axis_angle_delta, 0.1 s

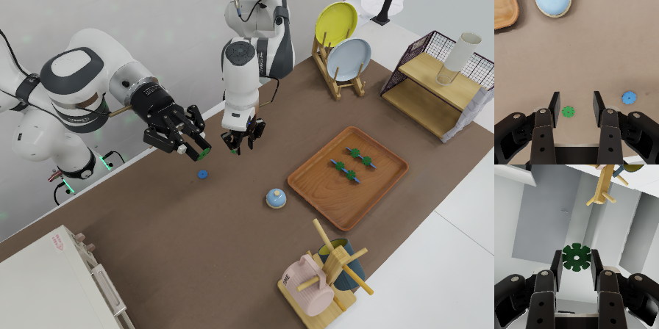R 532 -207 449, 96 11 -26, -18 95 -25, 32. L 412 4 148, 4 -3 -100, -20 -98 2, 42. Camera 877 -376 957, -42 36 -83, 65 76 -1

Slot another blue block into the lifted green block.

right position: 0.6 -1.3 2.6; rotation: -0.67 -0.66 0.34 8.5; gripper: 0.0
left position: -2.5 -3.3 -0.7; rotation: 0.54 0.08 -0.84 2.5; gripper: 4.1
